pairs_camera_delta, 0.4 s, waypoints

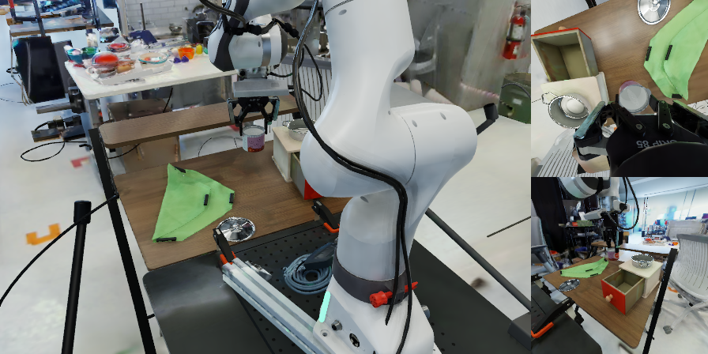R -34 -126 1312, -1 84 55, -99 8 -14, 65. Camera 743, 0 -85 -53

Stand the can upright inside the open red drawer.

position x=+148 y=+15 z=-59 rotation rx=-1.1 ry=-4.2 rz=-2.9 grip=-35
